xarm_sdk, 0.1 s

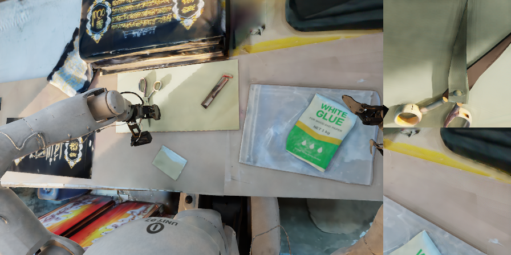R 455 -442 237, 89 37 -27, 39 -92 2, 120. L 411 239 49, 0 -1 -100, -24 97 -1, 103. Camera 300 -199 818, 8 30 -95, 3 -95 -30
right.set_servo_cartesian([455.2, -441.7, 236.7, 176.5, -74.5, 26.5])
right.set_gripper_position(850)
left.set_servo_cartesian([410.7, 238.8, 48.9, -179.5, -0.3, -166.0])
left.set_gripper_position(729)

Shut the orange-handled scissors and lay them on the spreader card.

left.set_servo_cartesian([434.8, 253.2, 47.2, -180.0, -0.3, -171.0])
left.set_gripper_position(738)
